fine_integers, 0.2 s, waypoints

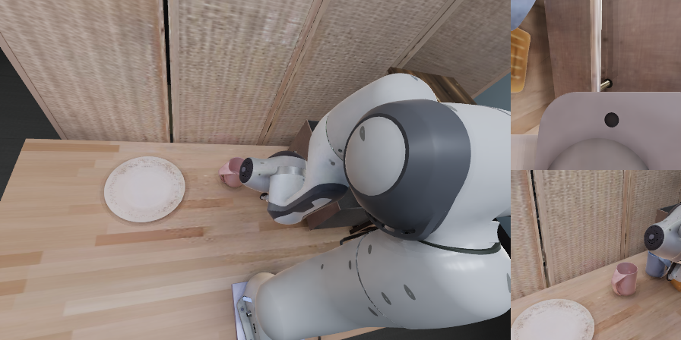R 302 -167 145, 0 -86 -51, 0 -51 86, 10. Camera -1 251 804, 49 -30 -82, -16 -95 26
30164,-16724,14547,21007,-9,23,996

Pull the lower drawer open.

30201,-15656,14456,21096,44,25,300
